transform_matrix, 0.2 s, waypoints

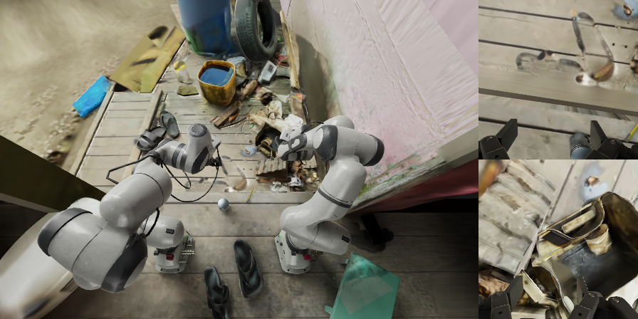R 562 -325 -15, 26 12 -96, 89 36 29, 69. L 316 132 203, 3 2 -100, 12 -99 -2, 88. Camera -121 -25 1167, 45 0 -89, 0 -100 0
right matrix: -0.384 0.885 0.262 0.562 0.923 0.365 0.120 -0.325 0.011 0.288 -0.958 -0.015; gripper: 0.069
left matrix: 0.992 0.124 0.027 0.316 0.124 -0.992 0.019 0.132 0.029 -0.016 -0.999 0.203; gripper: 0.088

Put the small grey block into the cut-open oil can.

right matrix: -0.245 0.923 0.296 0.527 0.969 0.224 0.101 -0.348 0.027 0.311 -0.950 -0.018; gripper: 0.070
left matrix: 0.996 0.089 0.017 0.338 0.089 -0.996 0.019 0.193 0.019 -0.018 -1.000 0.214
